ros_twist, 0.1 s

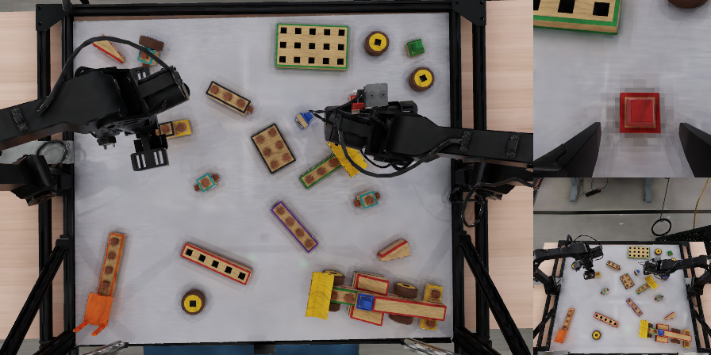R 149 -213 37, 50 3 -87, 6 -100 0, 52. L 110 206 103, 1 -2 -100, -98 -19 -1, 45. Camera 0 -11 858, 0 0 -100, -1 -100 0

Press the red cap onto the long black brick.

right_twist: {linear: {x: 0.041, y: 0.004, z: -0.064}, angular: {x: 0.00, y: 0.00, z: 0.00}}
right_gripper: {position: 0.051}
left_twist: {linear: {x: 0.000, y: 0.000, z: 0.000}, angular: {x: 0.03, y: 0.01, z: 0.01}}
left_gripper: {position: 0.045}
